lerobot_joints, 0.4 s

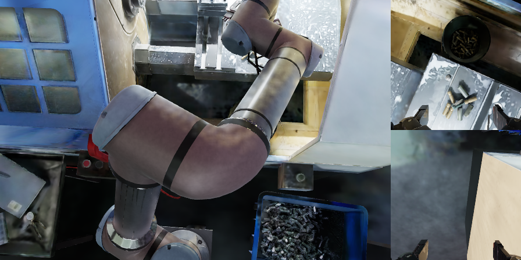R joints 46 -126 110 -95 -70 -41, 376 -438 735, 48 0 -88, -2 100 -1, 87. L joints 63 -60 91 -121 -91 -49, 640 210 384, 0 -1 -100, -39 92 -1, 88. Camera 146 307 1351, 22 6 -97, 7 -100 -5
{"right_j1.pos": 45.8, "right_j2.pos": -126.3, "right_j3.pos": 110.4, "right_j4.pos": -94.9, "right_j5.pos": -70.5, "right_j6.pos": -41.0, "right_grip.pos": 100, "left_j1.pos": 63.4, "left_j2.pos": -60.0, "left_j3.pos": 90.8, "left_j4.pos": -120.8, "left_j5.pos": -90.6, "left_j6.pos": -48.7, "left_grip.pos": 100}

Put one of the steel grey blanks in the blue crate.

{"right_j1.pos": 45.8, "right_j2.pos": -126.3, "right_j3.pos": 110.4, "right_j4.pos": -94.9, "right_j5.pos": -70.5, "right_j6.pos": -41.0, "right_grip.pos": 100, "left_j1.pos": 62.8, "left_j2.pos": -59.7, "left_j3.pos": 94.8, "left_j4.pos": -125.2, "left_j5.pos": -91.4, "left_j6.pos": -77.9, "left_grip.pos": 100}
